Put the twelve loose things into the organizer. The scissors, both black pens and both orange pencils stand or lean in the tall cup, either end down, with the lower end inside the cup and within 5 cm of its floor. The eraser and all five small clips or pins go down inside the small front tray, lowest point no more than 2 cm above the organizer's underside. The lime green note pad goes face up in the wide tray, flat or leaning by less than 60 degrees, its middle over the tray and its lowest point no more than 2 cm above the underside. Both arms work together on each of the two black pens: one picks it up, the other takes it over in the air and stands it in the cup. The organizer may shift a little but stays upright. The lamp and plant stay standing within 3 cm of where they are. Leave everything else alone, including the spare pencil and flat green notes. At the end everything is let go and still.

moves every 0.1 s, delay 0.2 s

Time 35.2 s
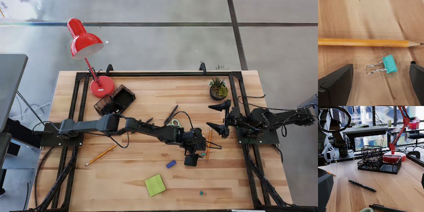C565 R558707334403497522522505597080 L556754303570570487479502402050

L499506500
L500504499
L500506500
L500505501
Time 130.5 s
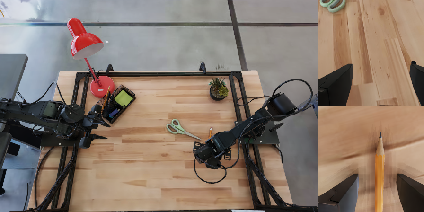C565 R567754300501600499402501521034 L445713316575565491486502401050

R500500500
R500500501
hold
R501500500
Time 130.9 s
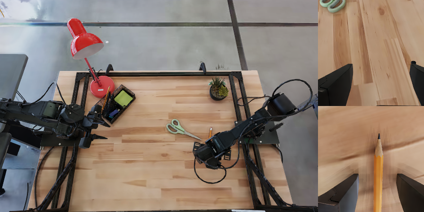C565 R567754300501600499402501521034 L445713316575565491486502401050

R501499500
R501499500500500500467
R500499500500500501467
R500500500500500500480
R499500500500500500495
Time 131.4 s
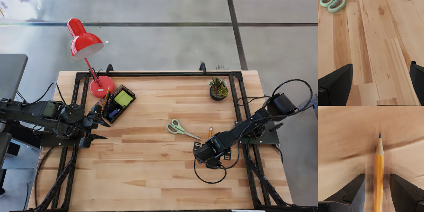C565 R567754300501600499402501521014 L445713316575565491486502401050

R499500500500500500495
R500500500500500500495
R500492500
R500484499
R500473500
R501466500
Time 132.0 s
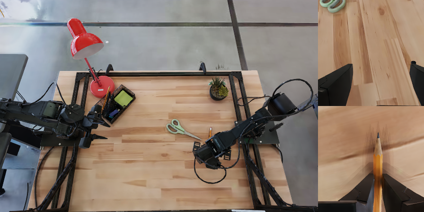C565 R566751300501600499402501521007 L445713316575565491486502401050

R500477500
R500492501
hold
hold
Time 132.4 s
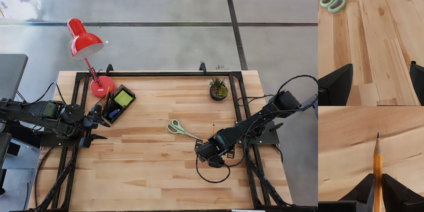C565 R567743300501600500402501521007 L445713316575565491486502401050

hold
R492495504498505503495
R484491509498510506495
R466480518497520513495
R454473526496526518495
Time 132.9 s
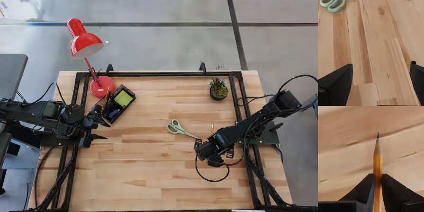C565 R565742301499600498403499525007 L445713316575565491486502401050

R447469530495529521495
R446467530495528521495
R446466530495526522495
R447467530495525522495
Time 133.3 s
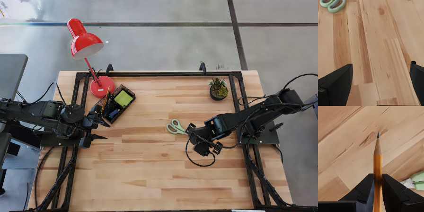C565 R543730311470595497424478561007 L445713316575565491486502401050

R447468530494524522495
R447467530493523522495
R447467530493521523495
R448466530493521523495
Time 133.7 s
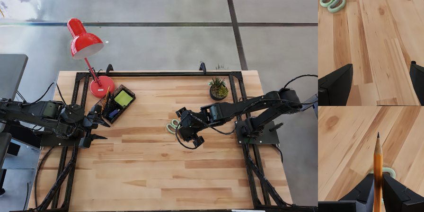C565 R521718322443582505458466584007 L445713316575565491486502401050

R448464530493520523495
R448465530492518524495
R448465530492517525495
R448466532492516524495
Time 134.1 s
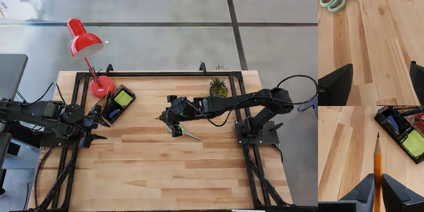C565 R502707332425564515490467594007 L445713316575565491486502401050

R448467531491515525495
R448469530490514526495
R448475530490513527495
R447479532490512527495
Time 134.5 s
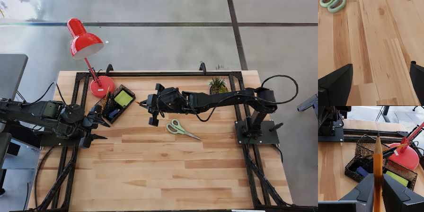C565 R480695344412539527520480596007 L445713316575565491486502401050

R446485533490510528495
R446488533489509530495
R449493530490508529495
R452496529490507527495
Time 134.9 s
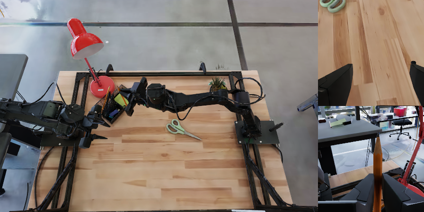C565 R457689356408509538539506592007 L445713316575565491486502401050

R468509518494504518495
R483522510497502510495
R490535501499500503495
R494538499
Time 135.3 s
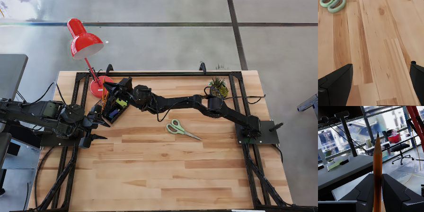C565 R441692365412486546541530586007 L445713316575565491486502401050

R496539499
R496537498
R497529499
R497519498
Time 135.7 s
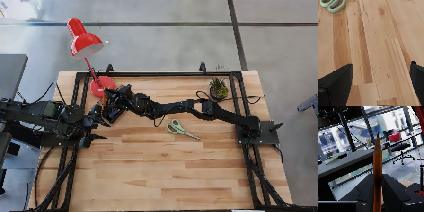C565 R439709365412485546540530586007 L445713316575565491486502401050

R499511501
R500505501
R499504498500500500524
R500501499500500500524
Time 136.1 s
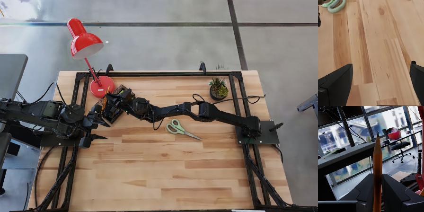C565 R438715364412485546540530586007 L445713316575565491486502401050

R500500500500501500518
hold
R500498502
hold
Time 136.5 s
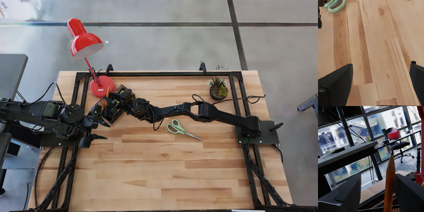C565 R438715364413485547541531586029 L445713316575565491486502401050

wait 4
R501498501
hold
hold
hold
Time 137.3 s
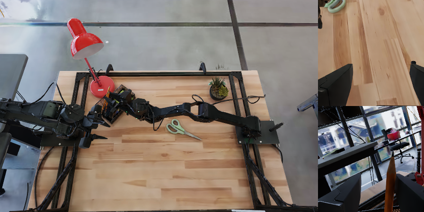C565 R438716364413485547541531586029 L445713316575565491486502401050

hold
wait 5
R508500495 L505502501496496501500
R517499491 L510504503493492503500
R530502484501498496500 L522508506486483505500
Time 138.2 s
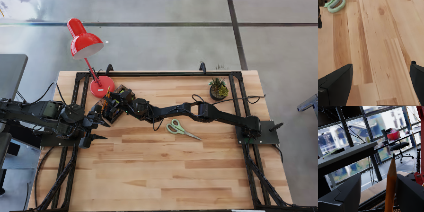C565 R439716364413486547541530586029 L445713317575565491487501401050

R540504481501497493500 L531510507480477507500
R549505479502495489500 L535512508476474508500
R553506477502494487500 L535512507476475507500
R556506475503493485521 L536513508476475507500
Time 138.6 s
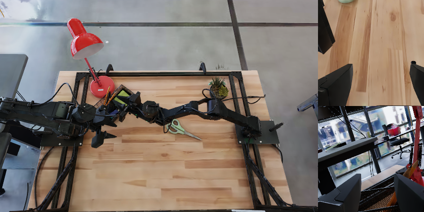C565 R452715358411491544540527587029 L454717319571570495512480403050

R558506475503492485521 L536513508476474507500
R559505475503492486513 L536513509476474508500
R559505476502492486500 L537512507476474508500
R559504475502491485500 L537513509477474508500
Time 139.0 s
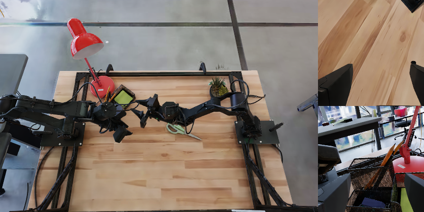C565 R475715349406507534535516592049 L469723322565576495548454425050

R559501475502490486500 L536514507477474507500
R559502475502490486500 L536513508477474507500
R559501475502490487500 L536513508477474508500
R559500476502490487500 L536513508477474509500
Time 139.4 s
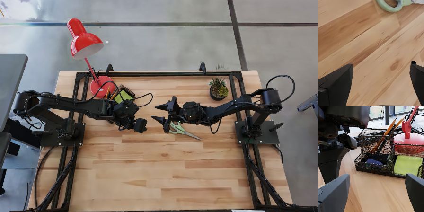C565 R500715340406524523525508596050 L484728325559580492574442466050

R559501475502489486500 L536513507477473509500
R561501475502488486500 L536513507478473509500
R562500475501488487500 L537512508478473508500
R561500475502487487500 L536512508478473509500
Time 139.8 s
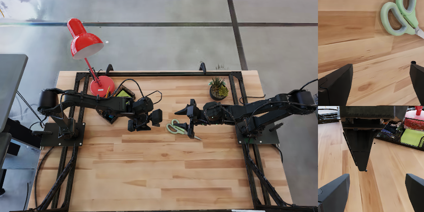C565 R527713329410542508510501600050 L501734329553584487584450521050

R561500475502486487500 L537511507479473509500
R560501476502485488500 L536512509479473510500
R557501478501485488500 L536513509479472510500
R541500484501488491500 L535511508481473510500
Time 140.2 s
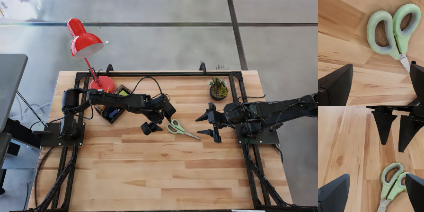C565 R552713320418557493490498600050 L516739333548586481573473563050

R527501490501491494500 L534510507482475510500
R512499496501496498500 L524507505487482507500
R504501498 L516504504491488504500
L507502501496495502500
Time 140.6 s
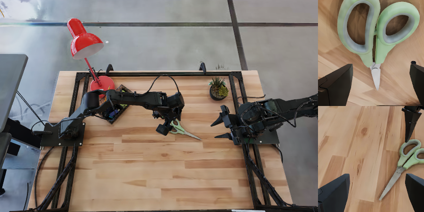C565 R564712316424563483478499598050 L527744336544587477551497586050

L502500500
hold
hold
hold
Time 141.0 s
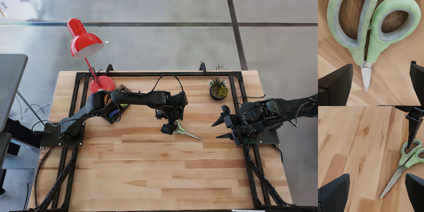C565 R565711316424563483477499597050 L530745337544586475544503590050

hold
L503504494
L507507491500501500500
L510512484500503500500
L512514482501503500500
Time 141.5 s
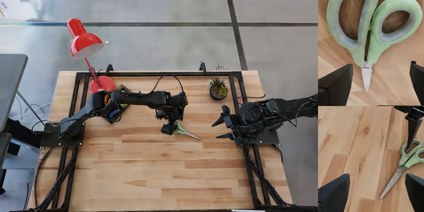C565 R565711316424563483477499597050 L531746336544586475545503589050

L509515488
L505513495
L501510500
L500507500
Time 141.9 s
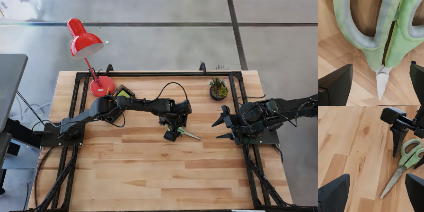C565 R565711316424563483477499597050 L535752330543587474548502588050

L500503499499501500460
L500502500500500500460
L500501500500500500463
L500501500500500500464
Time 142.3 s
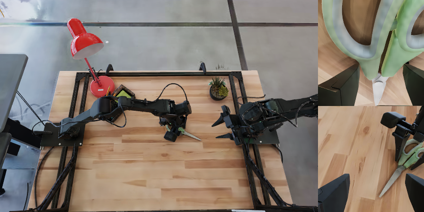C565 R565711316424563483477499597050 L535753330543586474548503588036

L500501500500500500464
L500501500500500500464
L498493502
L496485503
L494475502
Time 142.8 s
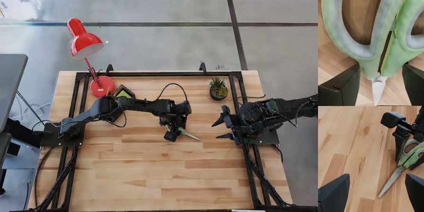C565 R565711316424563483477499597050 L535753330543586474548503588036

L495465503
L497477502
L499492501
hold
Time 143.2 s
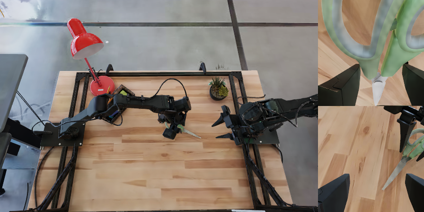C565 R565711316424563483477499597050 L533743332543587474547503588036

hold
hold
hold
hold
L501498500
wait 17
L495492505505503499490
L488485511509505499490
L476471520518511498490
L465462527525515498490
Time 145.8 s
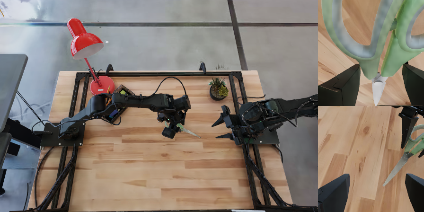C565 R565711316424563483477499597050 L531741332542587476550500587036

L457459530528517499490
L454460530528517500490
L451464528527517503490
L448466527527517505490
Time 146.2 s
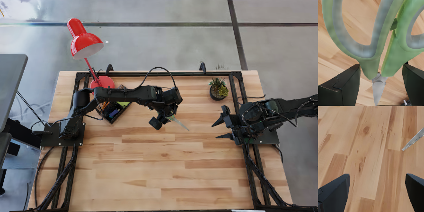C565 R565711316424563483477499597050 L515724343541591500568470566036

L446469525527517507490
L444473523526517508490
L442474523525516510490
L440477522525516512490
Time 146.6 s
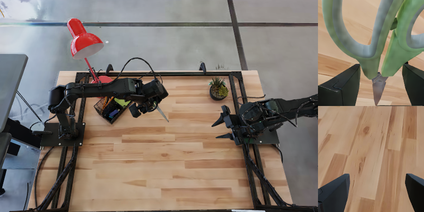C565 R565711316424563483477499597050 L493711352536590524584458533036

L439480521525516514490
L438482519525516515490
L436485518523515517490
L436488516523514519490
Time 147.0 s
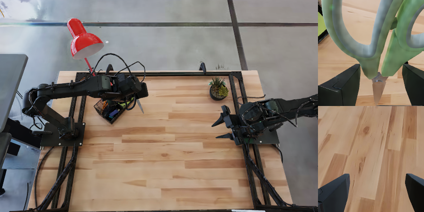C565 R565711316424563483477499597050 L472704358529585544594467503036

L435491515523513521490
L435491514522513522490
L453508509515509516490
L472523505509505511490
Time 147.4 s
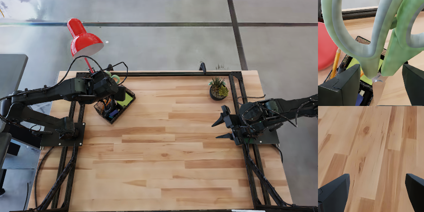C565 R565711316424563483477499597050 L446699364518575564597496477036

L490535500503502503490
L496539499
L498540498
L499537498
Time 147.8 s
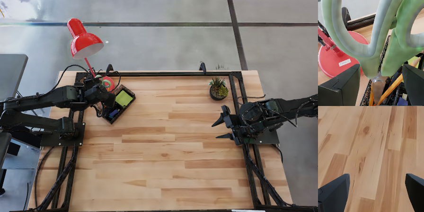C565 R565711316424563483477499597050 L435711365514569571595512470036

L500527499
L500520499
L500512499
L500508500
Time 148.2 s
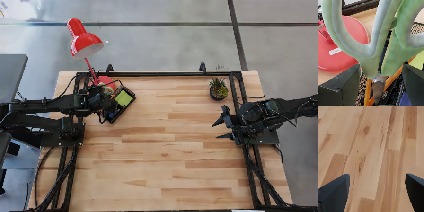C565 R565711316424563483477499597050 L435723364514569571595511470036

L500504500501500500540
L500502500501500501540
L500500500500499500537
L500499501500499500517
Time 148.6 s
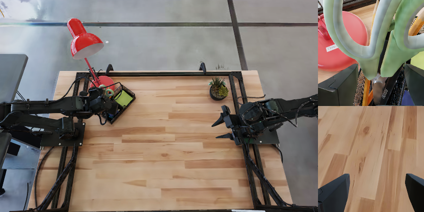C565 R565711316424563483477499597050 L435725364514569571595512470060

hold
hold
hold
hold
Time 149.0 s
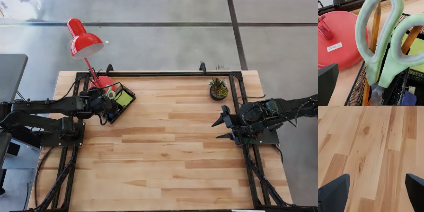C565 R565711316424563483477499597050 L435725364513569571595512471077

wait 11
L499496496
L498492491499499500500
L496484483
L494478478
L496479474499505500500
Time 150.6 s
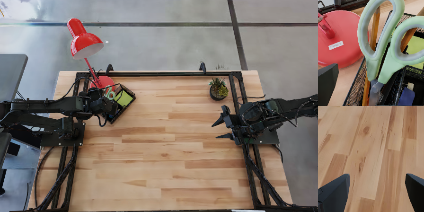C565 R565711316424563483477499597050 L434723362513569571595512471077

L497482472497511501500
L505490468492523502500
L510497465488531504500
L513500463489536503500
